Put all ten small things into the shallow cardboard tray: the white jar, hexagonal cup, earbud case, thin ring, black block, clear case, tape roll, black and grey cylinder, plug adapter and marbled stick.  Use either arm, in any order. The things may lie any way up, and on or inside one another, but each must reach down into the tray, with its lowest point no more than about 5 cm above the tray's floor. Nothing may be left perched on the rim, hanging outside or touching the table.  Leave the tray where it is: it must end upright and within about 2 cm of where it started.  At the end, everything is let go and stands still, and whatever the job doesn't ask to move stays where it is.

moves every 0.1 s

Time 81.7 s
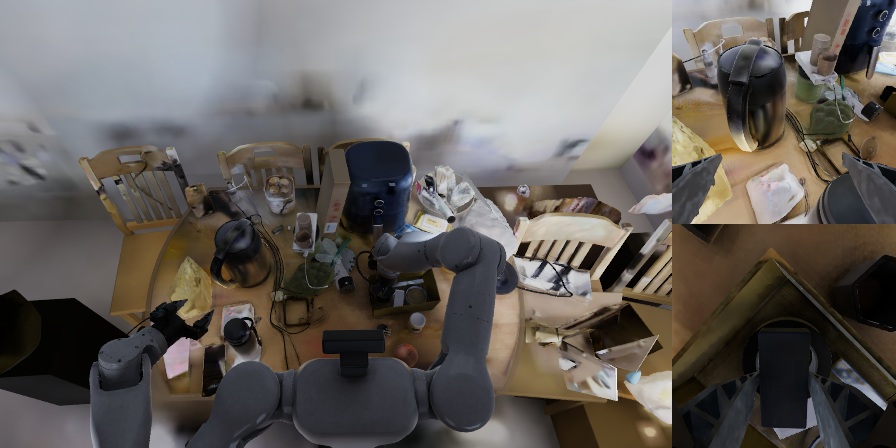C556 R534812399500600500560500580030e570687365 L404746357530558576594497465083e414704237

R502505500
R502504500
R502504500
R502504501
R502503501
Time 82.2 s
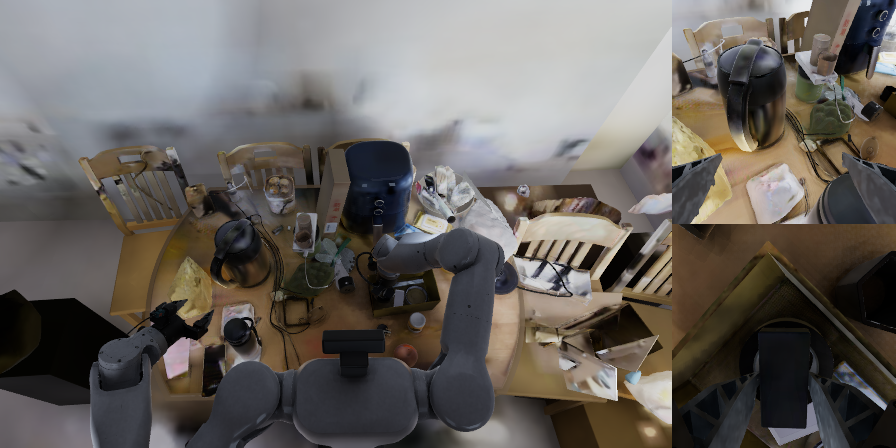C556 R534813399500600500560500580030e569688365 L404746357530558576594497465083e414704237

R501502500
hold
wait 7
R501500500501500500514
R501500500501500500510
R500499499500500501508
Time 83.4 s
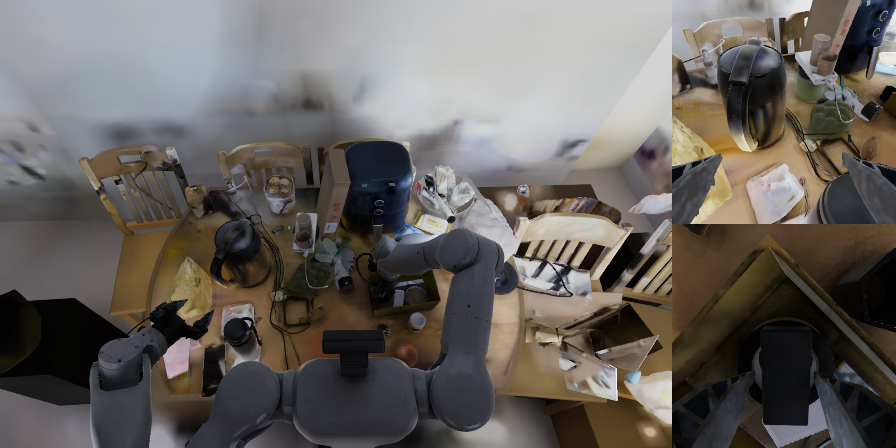C556 R534814399500600501560499580040e570688365 L404746357530558576594497465083e414704237

hold
hold
hold
R501485500
R500471500
R499458497
